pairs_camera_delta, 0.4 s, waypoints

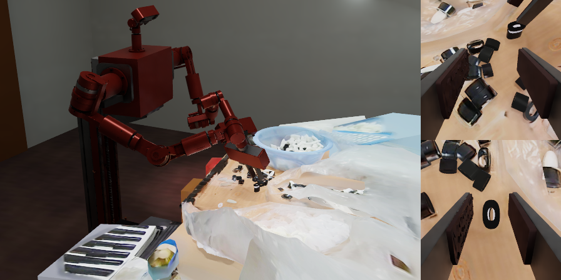R 181 139 1895, 36 66 66, 74 23 -63, 29. L 159 70 1988, 39 86 -34, -84 19 -50, 40. Camera 846, 0 -94 -34

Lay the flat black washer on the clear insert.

R: position x=-28 y=+6 z=-34 rotation rx=+6.2 ry=+2.1 rz=-4.7 grip=+7
